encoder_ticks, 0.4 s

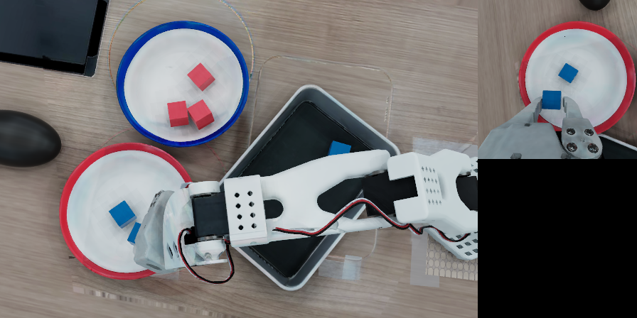R joints -18 38 -33 59 -118, 309 92 53, 43 13 -90, -16 -96 -21, 19. Camera 211 122 666, 4 -19 -98, -98 -19 0
1838,2477,1667,2717,709,19

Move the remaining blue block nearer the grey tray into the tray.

1817,1996,2312,2547,895,7
